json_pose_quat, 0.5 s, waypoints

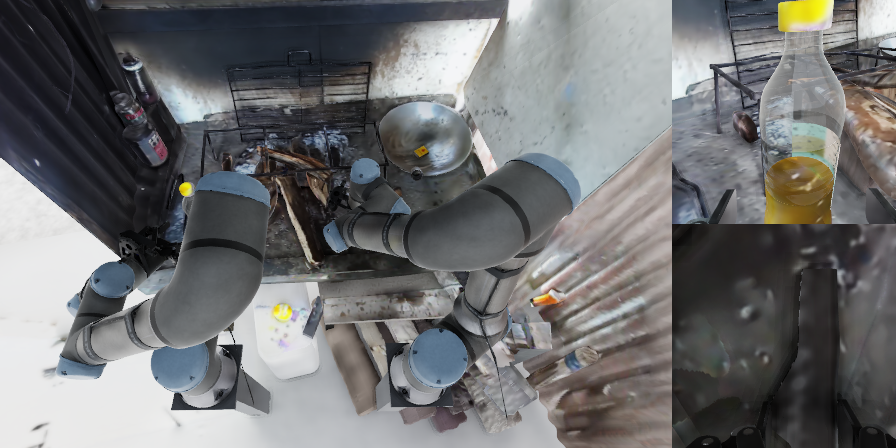R 441 -137 13, 0 0 -100, 91 -42 0, 48. L 365 374 157, 86 -40 -31, -43 -90 -6, 87. Camera -157 -43 1016, 53 -2 -85, -1 -100 1
{"right": {"position": [0.441, -0.137, 0.013], "rotation": [0.001, 0.842, 0.539, -0.001], "gripper": 0.048}, "left": {"position": [0.365, 0.374, 0.157], "rotation": [0.107, 0.786, -0.197, 0.576], "gripper": 0.087}}

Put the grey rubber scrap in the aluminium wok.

{"right": {"position": [0.458, -0.162, 0.072], "rotation": [0.001, 0.857, 0.516, -0.002], "gripper": 0.034}}
